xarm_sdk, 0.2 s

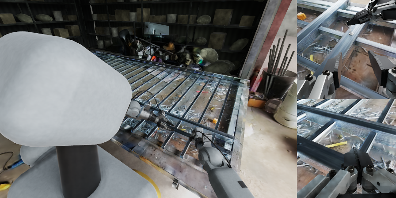R 664 -71 123, 78 45 -43, 50 -86 0, 1. L 595 45 157, 43 -75 -50, -87 -50 0, 38. Camera -50 -197 807, 70 47 -54, 56 -83 0
right.set_servo_cartesian([664.1, -71.4, 122.7, 179.3, -64.7, 30.9])
right.set_gripper_position(12)
left.set_servo_cartesian([594.7, 44.8, 156.8, 179.6, -59.7, -60.0])
left.set_gripper_position(323)

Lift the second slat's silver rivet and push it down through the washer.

right.set_servo_cartesian([662.7, -71.8, 120.2, 179.4, -66.9, 30.8])
right.set_gripper_position(0)
left.set_servo_cartesian([594.7, 44.8, 156.7, 179.6, -59.7, -60.0])
left.set_gripper_position(335)
